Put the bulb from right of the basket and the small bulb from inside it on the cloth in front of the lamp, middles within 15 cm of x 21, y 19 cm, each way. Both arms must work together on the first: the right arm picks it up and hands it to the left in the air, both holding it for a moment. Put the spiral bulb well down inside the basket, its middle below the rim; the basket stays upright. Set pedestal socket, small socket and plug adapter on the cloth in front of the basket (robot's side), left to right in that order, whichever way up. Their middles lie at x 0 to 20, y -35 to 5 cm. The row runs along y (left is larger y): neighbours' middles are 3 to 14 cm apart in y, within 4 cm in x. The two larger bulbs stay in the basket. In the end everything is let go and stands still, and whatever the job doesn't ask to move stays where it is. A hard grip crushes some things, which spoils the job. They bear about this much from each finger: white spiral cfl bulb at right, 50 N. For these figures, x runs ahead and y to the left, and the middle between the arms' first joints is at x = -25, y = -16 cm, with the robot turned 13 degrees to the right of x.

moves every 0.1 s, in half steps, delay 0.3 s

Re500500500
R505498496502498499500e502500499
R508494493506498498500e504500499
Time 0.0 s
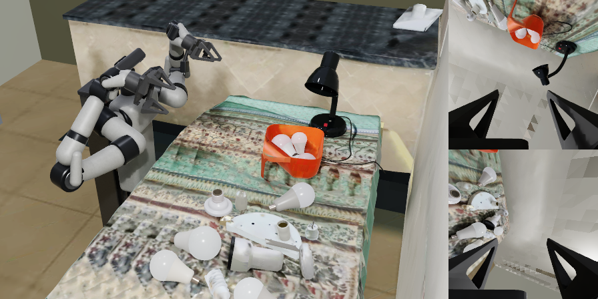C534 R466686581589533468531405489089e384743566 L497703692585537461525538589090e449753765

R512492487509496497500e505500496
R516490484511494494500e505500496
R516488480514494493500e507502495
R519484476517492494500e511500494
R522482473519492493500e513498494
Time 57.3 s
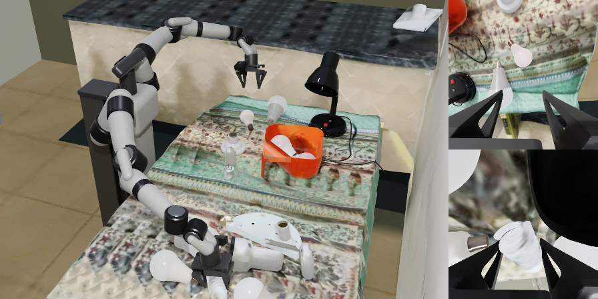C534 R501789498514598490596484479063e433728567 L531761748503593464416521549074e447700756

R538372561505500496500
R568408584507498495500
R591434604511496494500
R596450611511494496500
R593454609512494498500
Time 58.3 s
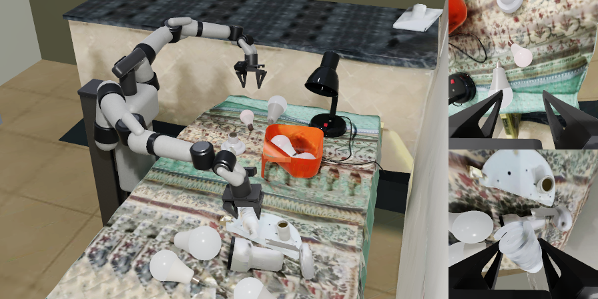C534 R525750531521598502595480476063e437707577 L531761748503593464416521549074e447700756

R582470620512496498500e556490559
R578474625511496496500
R576480632511496496500
R573486636513496495500
R573492642513494494500
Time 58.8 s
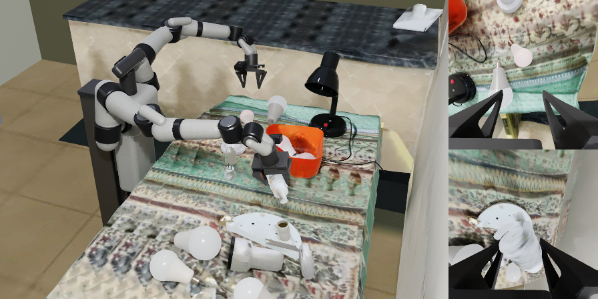C534 R547740558527595513594477475063e450705588 L531761748503593464416521549074e447700756

R563502637511496494500
R558504636513498494500
R553508640513496494500
R549514646513494494500
R545522647513496495500
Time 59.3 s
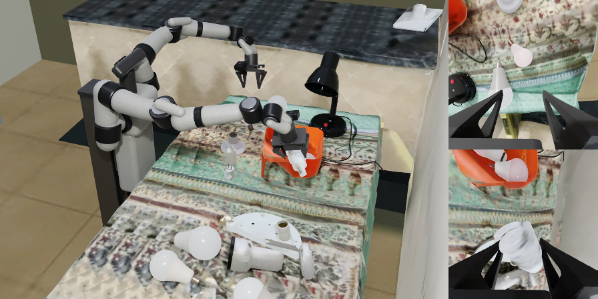C534 R563739590531592524593475474063e459705601 L531761748503593464416521549074e447700756

R541530647513496495500
R540532651513494495500
R537532644513496495500
R537534637513498495500
R534538634512496498500
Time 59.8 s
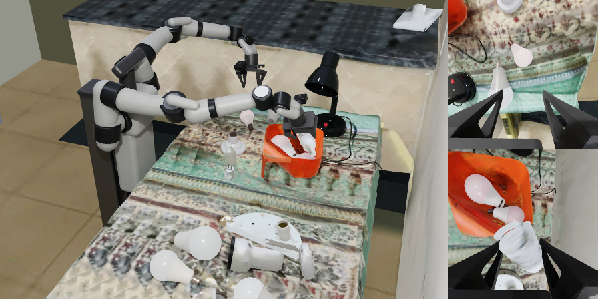C534 R575742623536587534592473474063e466708613 L531761748503593464416521549074e447700756

R526558612510496499500
R515576605511494500500
R509582562506498500500
R504580530
R502562506e504532492
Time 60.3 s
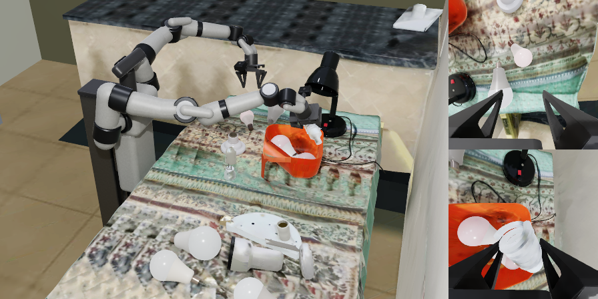C534 R583751652539582542592471473063e473718625 L531761748503593464416521549074e447700756

R501552497e504532488
R500530500
R499508503
R501496504
R501492504
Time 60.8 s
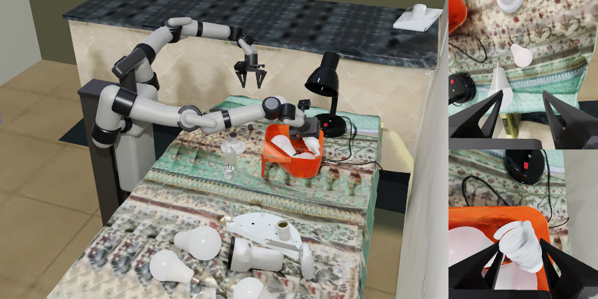C534 R584767658538582543592472472063e474726627 L531761748503593464416521549074e447700756

R501494502
R499496504
R501494504
R501496504
hold
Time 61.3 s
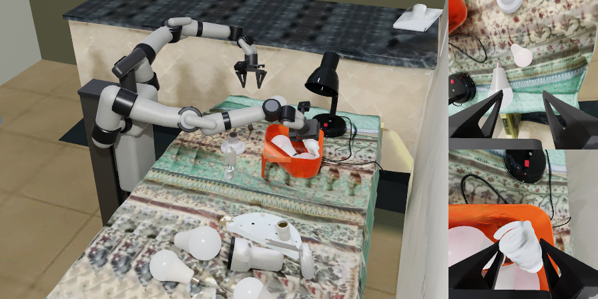C534 R584768658538581544592473472063e474727626 L531761748503593464416521549074e447700756

hold
hold
hold
hold
hold
hold
